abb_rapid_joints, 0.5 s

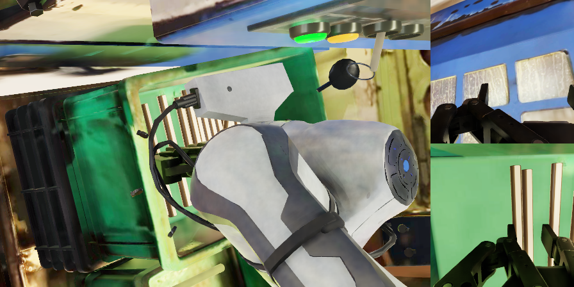R joints -49 15 24 -130 -4 148 128, 512 -430 120, 10 5 -99, 48 -88 1, 35. L joints 1 -63 9 -161 5 127 4, 352 264 409, 49 -2 -87, 0 100 -3, 88. Camera 292 91 817, 28 -63 -73, 16 -71 68
T_ROB_R: MoveAbsJ [-49.0,15.0,24.4,-129.8,-3.8,147.7,127.5], vmax, fine, tool0;
T_ROB_R: g_MoveTo 34.6;
T_ROB_L: MoveAbsJ [0.9,-63.4,9.2,-160.5,4.8,127.0,3.6], vmax, fine, tool0;
T_ROB_L: g_MoveTo 87.7;

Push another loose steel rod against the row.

T_ROB_R: MoveAbsJ [-50.1,16.2,23.9,-124.3,-3.8,143.0,123.8], vmax, fine, tool0;
T_ROB_R: g_MoveTo 29.2;
T_ROB_L: g_MoveTo 88.4;
